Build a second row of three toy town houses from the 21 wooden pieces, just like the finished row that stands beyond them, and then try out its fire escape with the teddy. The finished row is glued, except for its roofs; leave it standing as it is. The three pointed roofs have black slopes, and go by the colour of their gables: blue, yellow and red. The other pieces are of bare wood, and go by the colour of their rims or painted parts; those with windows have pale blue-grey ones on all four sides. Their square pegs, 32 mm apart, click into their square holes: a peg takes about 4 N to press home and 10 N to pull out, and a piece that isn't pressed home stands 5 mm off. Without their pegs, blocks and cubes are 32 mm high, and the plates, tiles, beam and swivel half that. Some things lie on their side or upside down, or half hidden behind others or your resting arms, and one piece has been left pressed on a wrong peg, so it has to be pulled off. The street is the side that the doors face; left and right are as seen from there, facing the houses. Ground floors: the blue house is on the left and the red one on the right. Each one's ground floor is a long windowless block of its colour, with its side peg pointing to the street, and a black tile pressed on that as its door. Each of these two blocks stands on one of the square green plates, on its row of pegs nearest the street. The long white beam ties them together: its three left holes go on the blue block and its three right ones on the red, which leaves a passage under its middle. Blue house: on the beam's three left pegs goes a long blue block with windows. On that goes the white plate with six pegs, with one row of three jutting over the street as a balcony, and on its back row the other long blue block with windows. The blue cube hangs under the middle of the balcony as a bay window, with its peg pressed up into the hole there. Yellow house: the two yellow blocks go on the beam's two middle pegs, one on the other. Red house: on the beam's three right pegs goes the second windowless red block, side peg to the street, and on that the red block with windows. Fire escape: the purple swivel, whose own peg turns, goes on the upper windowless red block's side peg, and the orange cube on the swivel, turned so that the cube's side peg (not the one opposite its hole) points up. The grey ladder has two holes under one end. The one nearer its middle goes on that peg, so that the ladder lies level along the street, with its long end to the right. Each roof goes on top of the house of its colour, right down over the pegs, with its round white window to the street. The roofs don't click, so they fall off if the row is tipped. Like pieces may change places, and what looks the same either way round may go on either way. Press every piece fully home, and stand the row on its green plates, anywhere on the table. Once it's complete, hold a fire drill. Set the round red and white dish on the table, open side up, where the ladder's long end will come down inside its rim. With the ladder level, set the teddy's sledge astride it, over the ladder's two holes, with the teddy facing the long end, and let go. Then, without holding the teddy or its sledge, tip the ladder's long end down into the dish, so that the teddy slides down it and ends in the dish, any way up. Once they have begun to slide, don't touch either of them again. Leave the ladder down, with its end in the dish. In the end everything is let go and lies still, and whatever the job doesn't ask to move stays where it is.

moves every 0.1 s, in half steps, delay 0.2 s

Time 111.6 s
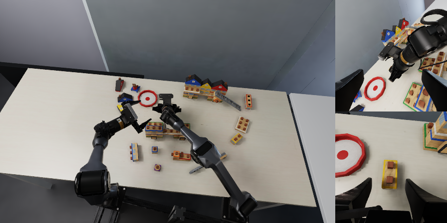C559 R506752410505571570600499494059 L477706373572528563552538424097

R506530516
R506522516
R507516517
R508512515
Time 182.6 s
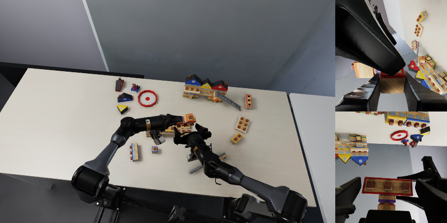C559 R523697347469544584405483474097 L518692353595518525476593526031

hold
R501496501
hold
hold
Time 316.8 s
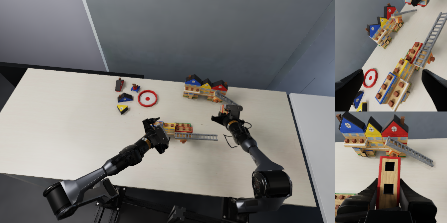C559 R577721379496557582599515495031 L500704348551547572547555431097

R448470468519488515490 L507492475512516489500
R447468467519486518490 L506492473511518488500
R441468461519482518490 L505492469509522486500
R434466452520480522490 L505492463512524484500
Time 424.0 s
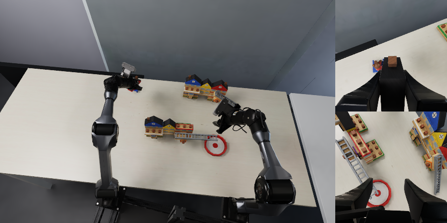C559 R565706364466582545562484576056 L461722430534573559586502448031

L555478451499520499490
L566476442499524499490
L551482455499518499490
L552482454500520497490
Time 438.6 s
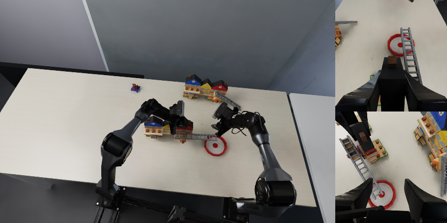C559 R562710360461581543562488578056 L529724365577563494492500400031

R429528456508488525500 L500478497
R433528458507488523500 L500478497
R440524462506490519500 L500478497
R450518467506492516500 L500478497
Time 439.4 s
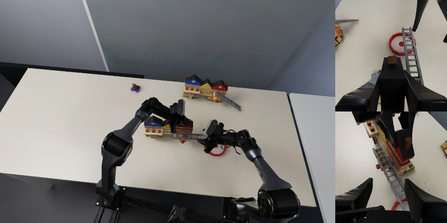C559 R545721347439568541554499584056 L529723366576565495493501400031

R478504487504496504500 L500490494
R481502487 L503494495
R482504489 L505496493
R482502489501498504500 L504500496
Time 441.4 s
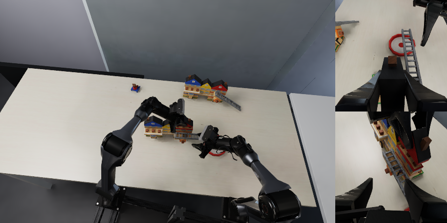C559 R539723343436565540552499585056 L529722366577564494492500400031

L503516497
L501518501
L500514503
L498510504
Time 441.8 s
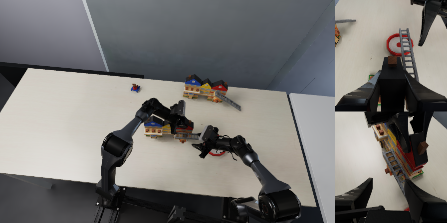C559 R539723343436565540552499585056 L529723364576564493492499400031

L498508504
L498510504
L498508504
L498508504
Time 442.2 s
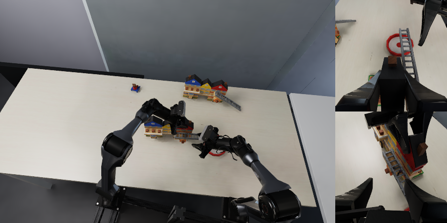C559 R539723343436565540552499585056 L530724364577564493492499400031

L498508504
L499506501
L499504501
hold
hold
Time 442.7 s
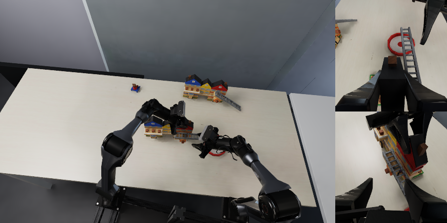C559 R539723343436565540552499585056 L529724365576564495492501400031

L500502503
L501502504499498501490
L501502504
L501502504
L501502504
L501502504
L500502503
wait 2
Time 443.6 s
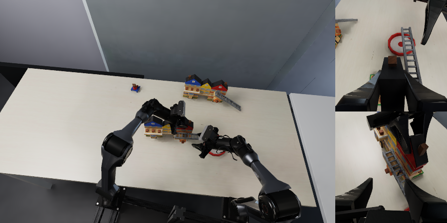C559 R539723343436565540552499585056 L529724365576564495493500400031

hold
L499500501
L497500503
hold
hold
hold
hold
L497500500
L496502498
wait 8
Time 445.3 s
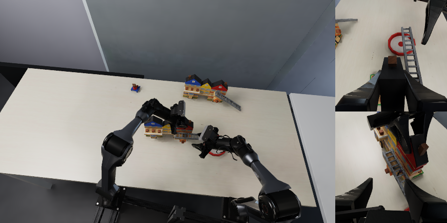C559 R539723343436565540552499585056 L529724365576565495493500400031

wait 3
L497496500
L499496499
L500498497
L497500500
L496500501
L497502500
L497504500
L499506499
L499510499
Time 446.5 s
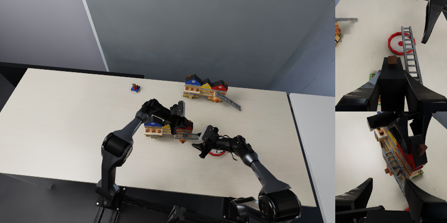C559 R539723343436565540552499585056 L529725365576564495493500400031

L500512500
L500514500
L500512500
L500512500
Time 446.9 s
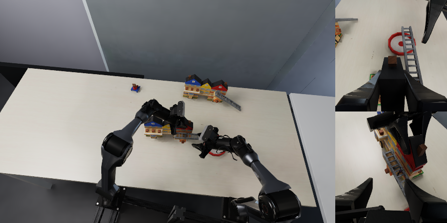C559 R539723343436565540552499585056 L529725365577564495494500400031

L500512500
L500512500
L500510500
L500510500
L500510500
L500508500
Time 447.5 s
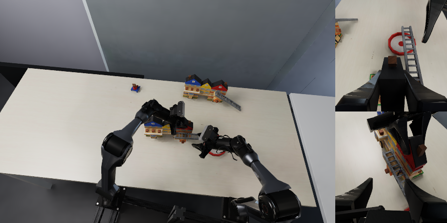C559 R539723343436565540552499585056 L529726365577564495493500400031

L500506500
L500506500
L500506500
L500504500
L500504500
L500504500
L500504500
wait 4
L500504500
L500506500
L500504500500498500525
L500504500500498500525
L492488499500498500517
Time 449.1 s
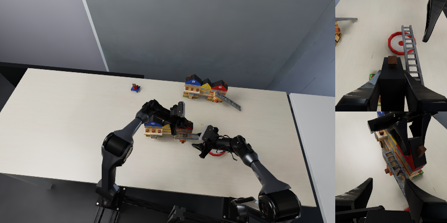C559 R539723343436565540552499585056 L529726365577564495493500400039

L485472498
L473446500
L462420502
L448396514508488501500
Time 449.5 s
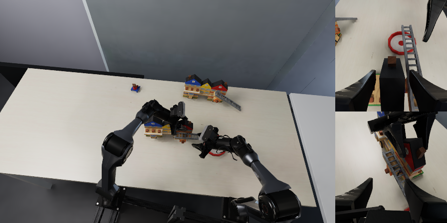C559 R539723343436565540552499585056 L529726365576565494493500400055

L443384526517476501500
L447394534518464503500
L448410541515458505500
L449430551511452506500
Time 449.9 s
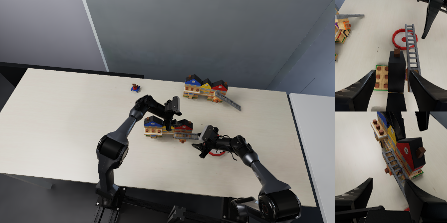C559 R539723343436565540552499585056 L520717368573568501500502400055

L448442556511450506500
L448448556510448505500
L448452556511448504500
L448454559510448502495
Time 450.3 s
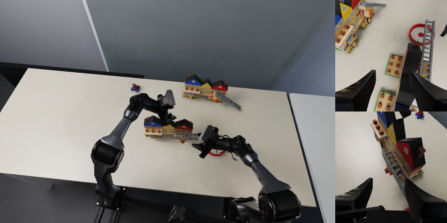C559 R539723343436565540552499585056 L510713377562575522527506404055

L448456559511448501495
L448458562513448499500
L448460562513446497500
L448462565514446495500
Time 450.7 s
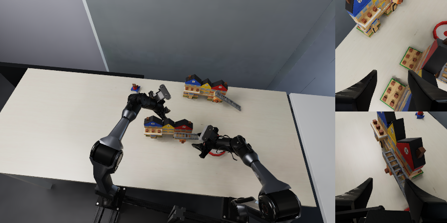C559 R539723343436565540552499585056 L502714385550579536548509413051

L446468566514446495500
L446474569516448494500
L445478573516448491500
L445480573518450490500
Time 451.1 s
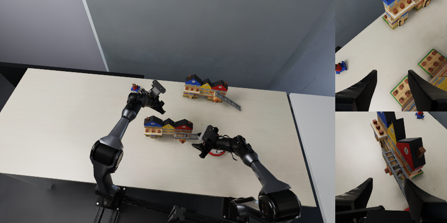C559 R539723343436565540552499585056 L493715394535579551570514430051

L445482573519450488500
L463474554518464490500
L464474556519466488500
L459476560521466487500
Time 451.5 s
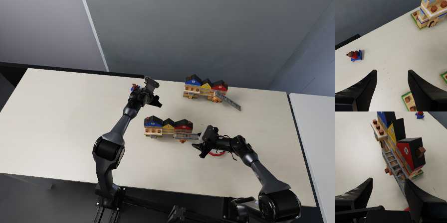C559 R539723343436565540552499585056 L482719406517576563587517455051

L464474556521468487500
L459480560522470486500
L459482563522470486500
L461482564524470484500
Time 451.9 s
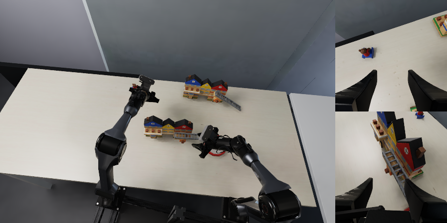C559 R539723343436565540552499585056 L476723413508573568593518469051

L458486567522470483500
L459488568524472482500
L456490571525474480500
L471480552521482484500
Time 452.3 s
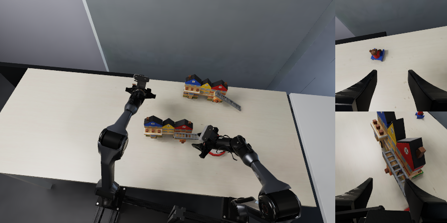C559 R539723343436565540552499585056 L469728422499569573598516486051

L474482552521484484500
L474486558521484484500
L468496566522482480500
L476488551518486484500
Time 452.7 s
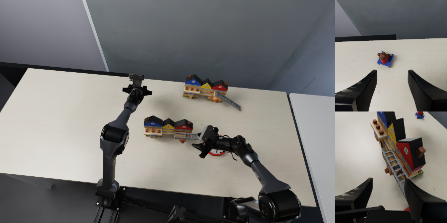C559 R539723343436565540552499585056 L461734432493564577599511499051

L480490544516490485500
L486486542518492487500
L487488543516494485500
L489486539515494487500
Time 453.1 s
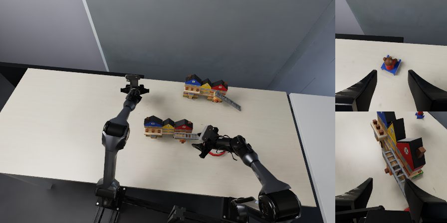C559 R539723343436565540552499585056 L456741439490561579600507507051

L491480535513496488500
L497470527513496491500
L501466523512498492500
L504464520512498492500
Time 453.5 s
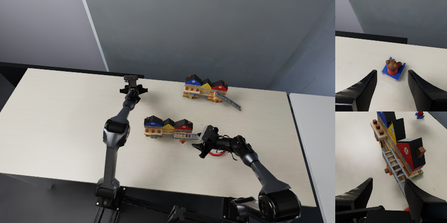C559 R539723343436565540552499585056 L454747442490560579599504510051

L504466520512498492500
L503468519512498492500
L502468520510498494500
L502466520510498494500
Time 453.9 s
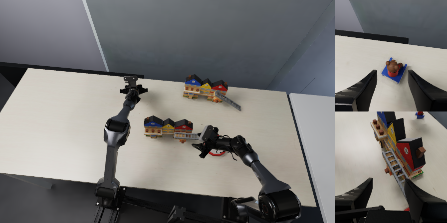C559 R539723343436565540552499585056 L453749444490560579599503511051

L503462516510500494500
L503458513510500494500
L505454512510500494500
L505454512510500494500
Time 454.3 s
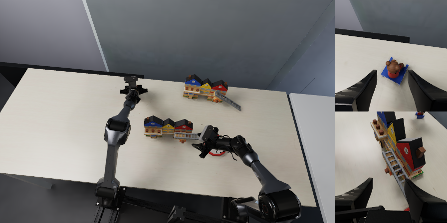C559 R539723343436565540552499585056 L453751445489560579599503511051

L505454512510500494500
L505454512510498494500
L505458509510498494500
L505466506507500496500
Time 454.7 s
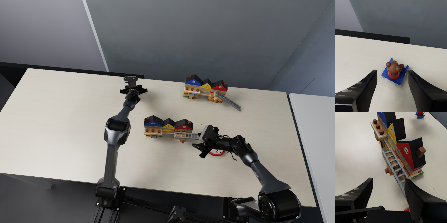C559 R539723343436565540552499585056 L453750445490560580599503511051

L503476503504500496500
L501486501
L500496500
hold
